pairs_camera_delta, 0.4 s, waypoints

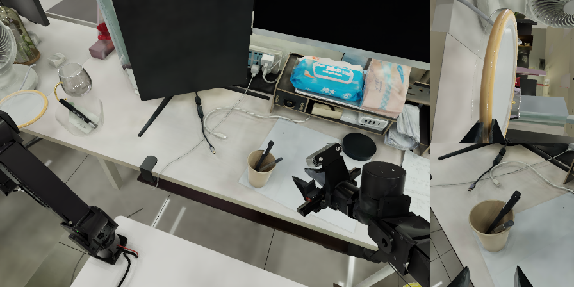R 196 73 654, -48 -28 83, 83 -43 34, 34. L -596 -41 868, -17 -66 73, -3 -74 -67, 6. Camera 726, 0 -62 -78

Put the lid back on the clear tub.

R: position x=+0 y=+0 z=+0 grip=-1 | L: position x=+27 y=-17 z=-45 rotation rx=-0.8 ry=+0.6 rz=+4.1 grip=-6
